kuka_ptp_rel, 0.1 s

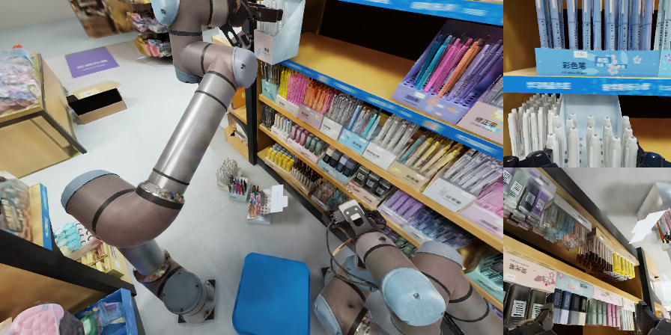R joints 127 -164 136 -113 -128 24, 150 -230 423, 86 -12 -50, 11 99 -5, 88. L joints 54 -82 53 -139 -111 185, 565 -47 834, 54 -82 -20, -84 -55 0, 73. Camera -129 68 966, 65 -4 -76, -9 -100 -3

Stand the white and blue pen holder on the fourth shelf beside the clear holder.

L: PTP_REL {A1 -0.30, A2 0.74, A3 -0.85, A4 0.09, A5 0.30, A6 -0.07}
L: GRIP(33.3)
